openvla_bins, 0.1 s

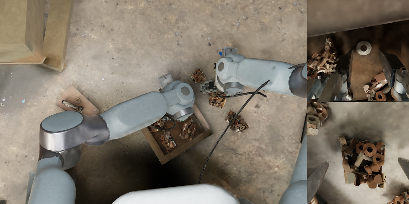R 226 -29 1462, 0 21 98, 100 6 -1, 96. L 64 48 1451, -1 20 98, 93 -37 8, 36. Camera 1450, 0 -21 -98

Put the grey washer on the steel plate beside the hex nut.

127 129 130 128 128 128 242 128 128 128 128 128 128 89
